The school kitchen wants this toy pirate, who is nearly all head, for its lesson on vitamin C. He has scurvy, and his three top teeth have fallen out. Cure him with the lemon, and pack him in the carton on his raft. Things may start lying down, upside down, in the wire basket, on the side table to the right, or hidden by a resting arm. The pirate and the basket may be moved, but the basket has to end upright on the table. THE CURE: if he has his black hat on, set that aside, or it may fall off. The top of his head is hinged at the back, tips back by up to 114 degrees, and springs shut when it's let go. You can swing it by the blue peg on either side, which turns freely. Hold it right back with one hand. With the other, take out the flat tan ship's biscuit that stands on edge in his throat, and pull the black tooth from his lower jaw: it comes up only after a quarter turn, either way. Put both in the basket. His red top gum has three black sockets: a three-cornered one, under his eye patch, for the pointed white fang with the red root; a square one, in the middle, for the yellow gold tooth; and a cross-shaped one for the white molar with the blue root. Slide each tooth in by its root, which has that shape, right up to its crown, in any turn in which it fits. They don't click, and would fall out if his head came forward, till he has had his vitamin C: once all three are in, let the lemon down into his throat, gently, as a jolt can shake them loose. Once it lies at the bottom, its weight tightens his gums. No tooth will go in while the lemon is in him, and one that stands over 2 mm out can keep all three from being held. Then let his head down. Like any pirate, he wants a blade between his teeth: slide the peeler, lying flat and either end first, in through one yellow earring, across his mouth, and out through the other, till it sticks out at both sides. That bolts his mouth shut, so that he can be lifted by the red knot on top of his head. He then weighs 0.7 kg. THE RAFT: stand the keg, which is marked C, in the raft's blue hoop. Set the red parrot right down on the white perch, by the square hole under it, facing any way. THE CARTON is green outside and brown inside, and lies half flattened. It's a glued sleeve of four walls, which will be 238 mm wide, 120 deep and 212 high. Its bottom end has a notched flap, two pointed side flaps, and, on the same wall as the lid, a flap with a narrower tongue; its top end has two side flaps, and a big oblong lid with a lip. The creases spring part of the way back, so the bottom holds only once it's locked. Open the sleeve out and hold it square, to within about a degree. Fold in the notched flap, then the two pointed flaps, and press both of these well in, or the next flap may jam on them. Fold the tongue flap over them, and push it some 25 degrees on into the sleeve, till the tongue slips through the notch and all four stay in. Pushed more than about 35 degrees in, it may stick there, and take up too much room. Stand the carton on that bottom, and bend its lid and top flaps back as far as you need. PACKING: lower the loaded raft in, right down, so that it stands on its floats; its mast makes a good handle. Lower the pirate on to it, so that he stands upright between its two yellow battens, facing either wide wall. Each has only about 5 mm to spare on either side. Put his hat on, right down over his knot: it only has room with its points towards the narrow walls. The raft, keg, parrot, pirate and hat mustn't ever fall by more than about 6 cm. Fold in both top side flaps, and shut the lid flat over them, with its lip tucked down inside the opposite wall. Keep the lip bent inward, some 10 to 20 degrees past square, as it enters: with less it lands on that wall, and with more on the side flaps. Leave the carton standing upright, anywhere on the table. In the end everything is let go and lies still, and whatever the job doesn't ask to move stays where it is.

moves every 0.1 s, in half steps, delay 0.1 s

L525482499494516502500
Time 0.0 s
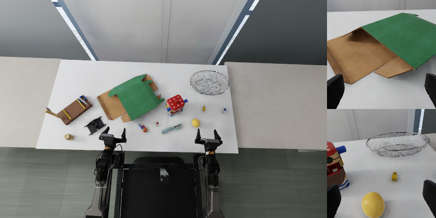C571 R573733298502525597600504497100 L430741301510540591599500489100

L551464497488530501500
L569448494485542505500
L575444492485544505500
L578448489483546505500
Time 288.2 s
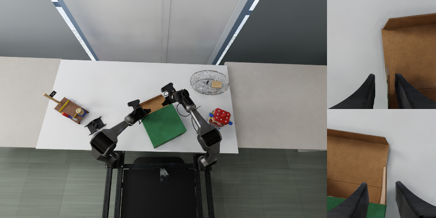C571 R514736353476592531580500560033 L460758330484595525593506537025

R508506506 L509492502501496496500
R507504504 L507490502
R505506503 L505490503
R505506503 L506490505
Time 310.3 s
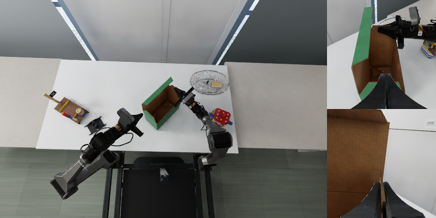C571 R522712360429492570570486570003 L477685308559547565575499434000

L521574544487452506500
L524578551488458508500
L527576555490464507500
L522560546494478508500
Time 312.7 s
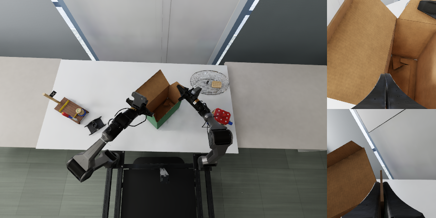C571 R527713366431493572563543564003 L482702331539569561583501445000

R500508500 L557520454466534525500
R500508500 L557526452466534525500
R500508500 L535552463476524518500
R500508500 L512576471486514510500
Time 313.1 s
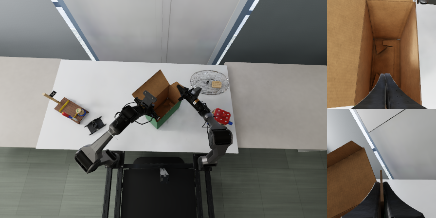C571 R527713366431493572563543564003 L491707325539583540572500431000

R500506500 L486570467493506506500
R500506500 L470550457
R500506500 L462520451
R500506500 L462512451
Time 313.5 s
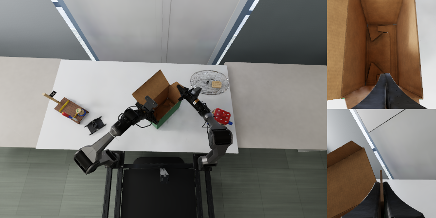C571 R527713366431493572563543564003 L487714320538584539572500430000

R500506500 L467512458
R500506500 L479510471
R500506500 L482512474
R500506500 L484514475
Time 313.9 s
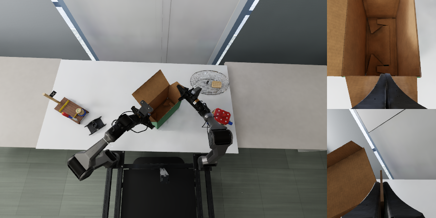C571 R527713366431493572563544564003 L483715315538584539572500430000

R500506500 L484516475
L485514477
L486514479
L487514479
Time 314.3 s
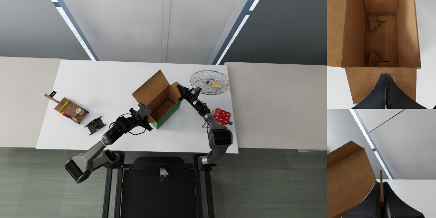C571 R527713366431493572563544564003 L481715313538584539571500430000

L487514479
L489514483
L492512486
L495510491
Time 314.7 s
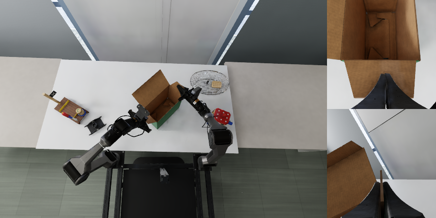C571 R527713366431493572563544564003 L479716311538584539571500430000

L498510492
L498510492
L498510492
L498510492
L498510492
L498508492
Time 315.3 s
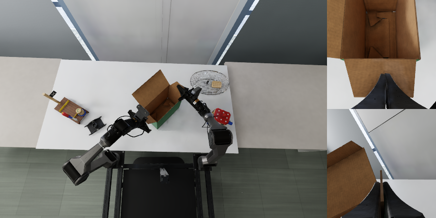C571 R527713366431493572563544564003 L479716311538584539571500430000

L498506494
L499504496
L499502496
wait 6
R502496501500500500528 L488476489
R505492503500500500528 L479448479
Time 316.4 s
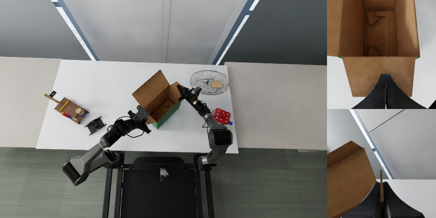C571 R527716366432497573565544562018 L478716309538585538571500429000

R502484501502498501520 L480448481
R504460501509496508500 L472438504504490499540
R508450500511496509500 L462436526508480498540
R508448500511498509500 L463442532508478498531
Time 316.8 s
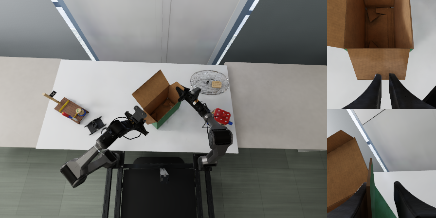C571 R528718366432501574566545560029 L474709307536585538572500431030

R517444489512498507500 L454450549510470499512
R529444477512498507500 L449458561512464499500
R530448474512498505500 L455466559512468499500
R532450468512498505500 L452472562513466500500
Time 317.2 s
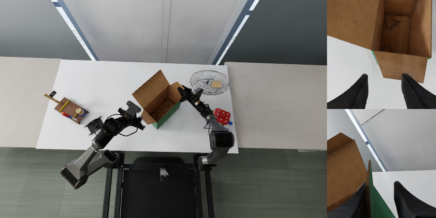C571 R532717364433502575568544559029 L467702314530583548582503443042

R533448463512498507500 L448476570513462500500
R528448469512496507500 L456480561510466499500
R527444463516500504500 L450480565512466499500
R526440455516504499500 L445480568514462498500
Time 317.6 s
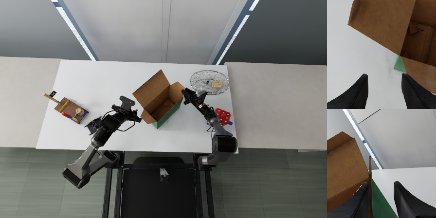C571 R538716359435504576570543557029 L459701322519581555591506459042

R522442460516504499500 L454480562514468498500
R510442464519508492500 L448484563514466498500
R500444465521514486500 L440486566515464500500
R497446468521514486500 L444486558515468500500
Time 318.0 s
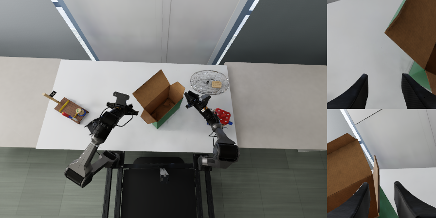C571 R541713352440507580576536554029 L450700330508579561597508477042

R492440467523516485500 L437488556515468500500
R491436463522518483500 L431492556516466499500
R492438467521516486500 L434496553514468498500
R490436459520516484500 L429502548513468500500
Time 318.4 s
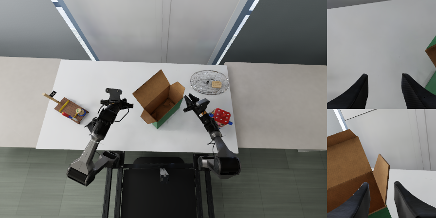C571 R540710346449510585585522548029 L440700337496575566599510495042

R488432451518514484500 L424506546513468500500
R487430450518514484500 L421506544513468500500
R485428442513508486500 L418508541513468500500
R483426434506504486500 L416510540511468501500
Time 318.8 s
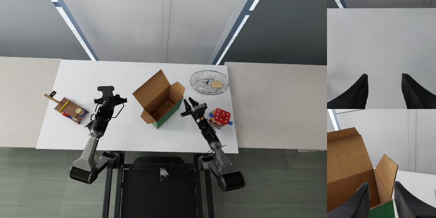C571 R538705336458516589591506542029 L426702343483571568598510515042

R483424428500502487500 L411510537511468501500
R485428450505500494500 L436506529509478502500
R484426453502496499500 L435506526511478501500
R480420446498492501500 L426508524511478501500
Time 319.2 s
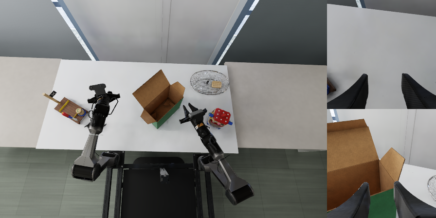C571 R536702327460525588591500541029 L417704346474569568596510527042

R476414434493488498500 L412510526511474501500
R481424451499490502500 L433506522509480502500
R483430455497488503500 L433506520509480502500
R483430455497484503500 L424508518509480502500
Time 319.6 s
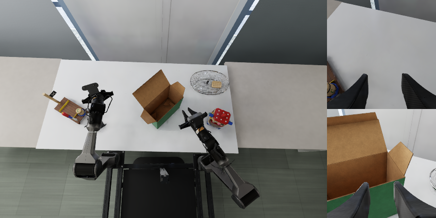C571 R534698318458536583589498546029 L405706348466567566592509539042

R480424447494482502500 L410512518511476503500
R480428460499484504500 L432510516509482502500
R483432463499484504500 L431508514509484502500
R483432463499482504500 L422508513509482502500
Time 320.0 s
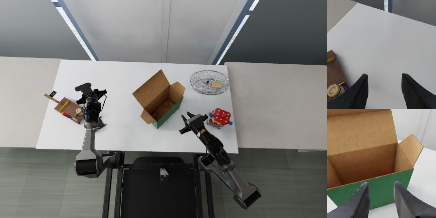C571 R532694310453548574584498555029 L392708349457564564586508550042

R481428458497480503500 L410510512509478502500
R485434471502486506500 L432508510507484502500
R490442486507494508500 L432508510507484502500
R494450502512498511500 L423508508509484502500
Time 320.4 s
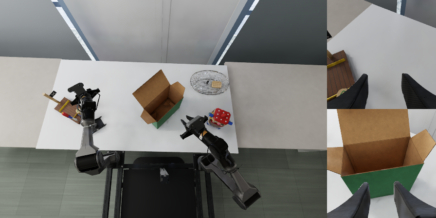C571 R531691304449554567579499561029 L382711350451563561581507558042

R493450506512500513500 L409510508509480502500
R492448507515500514500 L429506508507486502500
R492448507515502514500 L429502508509486503500
R494448508515502514500 L421498509511486503500
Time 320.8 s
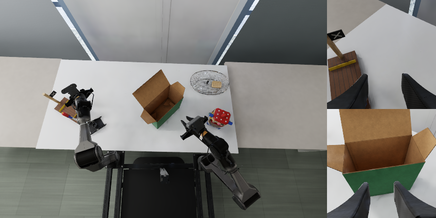C571 R530691304448554566578499562029 L369715349445562556575506566042

R494448508513502515500 L406498507511482503500
R495448510515502514500 L429496508509486503500
R495448510515502514500 L429496506509486503500
R495448510515502514500 L420496505509486503500
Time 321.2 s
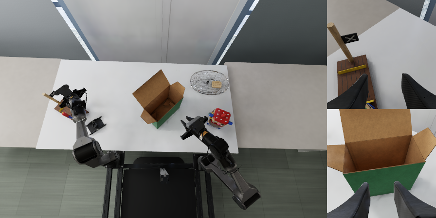C571 R531691304448554566579499562029 L357717349440560553569505572042

R495448510515502514500 L405498503511484503500
R492448509515502514500 L426496505509488503500
R492448509514502513500 L426496503509488503500
R495448510515502514500 L420496503509486503500
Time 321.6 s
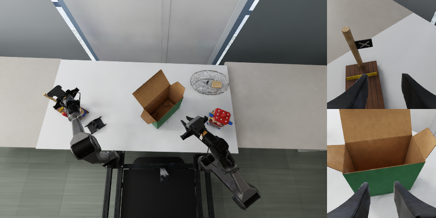C571 R530691304448554566578499562029 L346719348436559549563503578042

R495448510515502514500 L406498501509484503500
R495448510515502514500 L427496501507488504500
R494448508515502514500 L430496502507490504500
R494448508515502514500 L430496502509490503500
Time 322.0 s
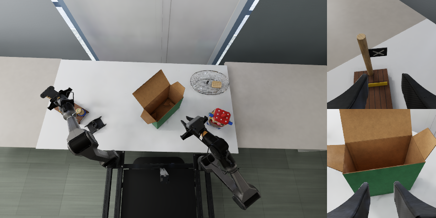C571 R531691304448554566578499562029 L336720347432558546557503582042

R492450509513502515500 L425496501509490503500
R493450511513502515500 L435496500507492504500
R494450508513502515500 L447498505506494505500
R494448508515502514500 L457498511506496505500
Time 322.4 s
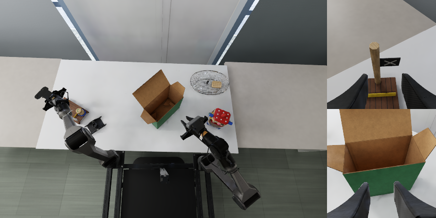C571 R531691304448554566578500562029 L327722347430557543553501585042

R494448508514502513500 L462498511506498505500
R495450510514502513500 L465496510505498503500
R495450510514502513500 L467494510505498503500
R494448508515502514500 L469494509505498503500
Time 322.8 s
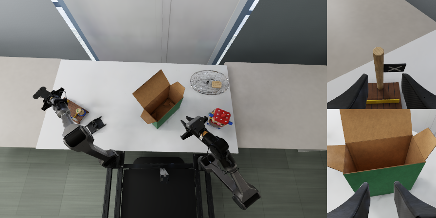C571 R531691304448554566578500562029 L323724348429557542552501585042

R494448508515502514500 L473496508505498503500
R494448508515502514500 L473496506505498503500
R494450508514502513500 L477492507505500503500
R492450509514502513500 L481490506505500503500
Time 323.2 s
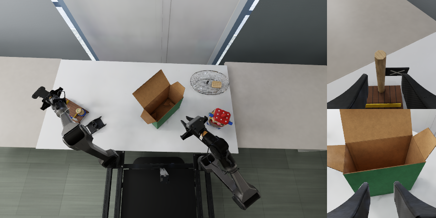C571 R531691304448554566578500562029 L320725349429557542551501586042

R495450510515502514500 L485488505506500505500
R495448510515504514500 L487486504505500503500
R495448510513502515500 L487488504505500503500
R495450510513502515500 L488490503
